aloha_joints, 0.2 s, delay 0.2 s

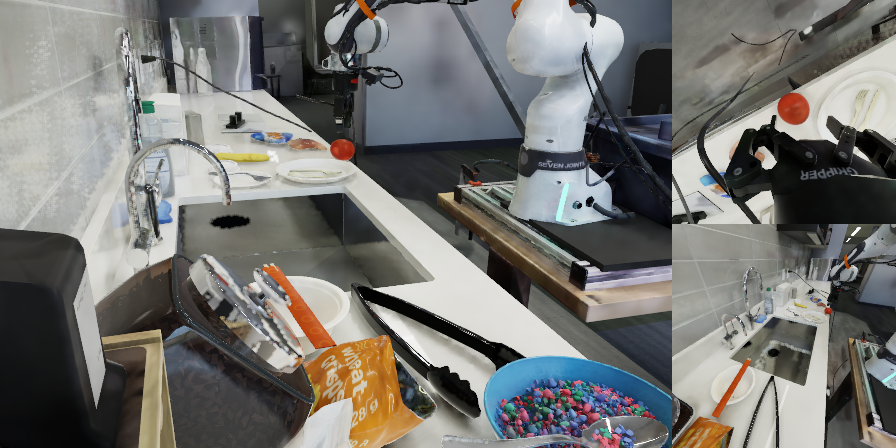R joints -71 32 8 -103 -1 135 -38, 292 -589 266, 3 1 -100, 45 89 3, 88. Camera 639 931 553, -20 -92 -35, -98 21 0
[-1.242, 0.558, 0.136, -1.792, -0.024, 2.363, -0.656, 0.99]

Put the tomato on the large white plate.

[-1.226, 0.599, 0.125, -1.731, -0.061, 2.330, -0.639, 1.00]
